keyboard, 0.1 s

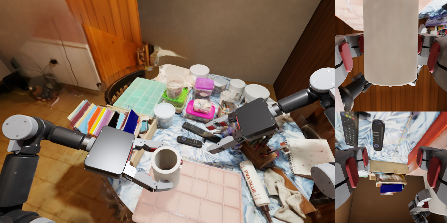R 184 599 418, -70 71 7, -12 -2 -99, 106. L 9 522 239, 93 35 -14, 16 -4 99, 86. Base. Camera 729, 0 71 70, 100 1 0

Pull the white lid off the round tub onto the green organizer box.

R> x1 L> f1 w1 x4
